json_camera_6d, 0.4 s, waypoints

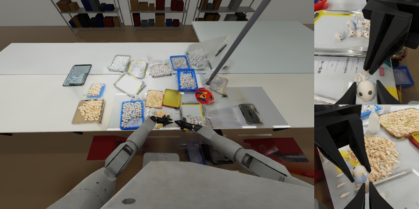R 186 173 930, -82 -21 53, 49 -74 46, 5. L 149 170 935, 92 13 36, 6 88 -48, 25. Base. Head 0 62. Camera 983, 0 -48 -88
{"right": {"position": [0.186, 0.173, 0.930], "rotation": [-0.300, -0.634, -0.713, 0.489, -0.744, 0.455], "gripper": 0.005}, "left": {"position": [0.149, 0.170, 0.935], "rotation": [0.376, -0.465, -0.802, 0.060, 0.875, -0.480], "gripper": 0.025}, "base": [0.000, 0.000, 0.000], "head": [0.000, 1.078]}

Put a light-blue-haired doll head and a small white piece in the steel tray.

{"right": {"position": [0.280, 0.134, 0.965], "rotation": [-0.385, -0.803, -0.454, 0.690, -0.578, 0.436], "gripper": 0.003}, "left": {"position": [0.184, 0.168, 0.947], "rotation": [0.502, -0.495, -0.709, 0.169, 0.861, -0.481], "gripper": 0.021}, "base": [0.000, -0.001, 0.000], "head": [0.000, 1.078]}
